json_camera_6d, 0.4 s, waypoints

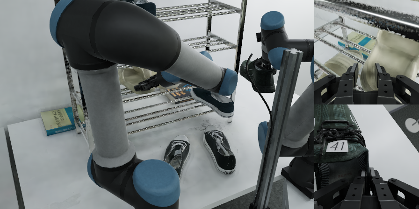R 467 -137 1294, 29 50 82, 96 -15 -25, 5. L -61 -71 1212, -76 23 61, 49 -43 76, 27. Camera 787, 0 -87 -49
{"right": {"position": [0.467, -0.137, 1.294], "rotation": [0.000, -0.854, 0.521, 0.957, -0.151, -0.248], "gripper": 0.005}, "left": {"position": [-0.061, -0.071, 1.212], "rotation": [-0.436, -0.875, -0.210, 0.489, -0.426, 0.761], "gripper": 0.027}}

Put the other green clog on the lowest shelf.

{"right": {"position": [0.467, -0.137, 1.294], "rotation": [-0.001, -0.853, 0.522, 0.957, -0.152, -0.248], "gripper": 0.000}, "left": {"position": [-0.062, -0.069, 1.212], "rotation": [-0.431, -0.878, -0.208, 0.489, -0.421, 0.764], "gripper": 0.000}}
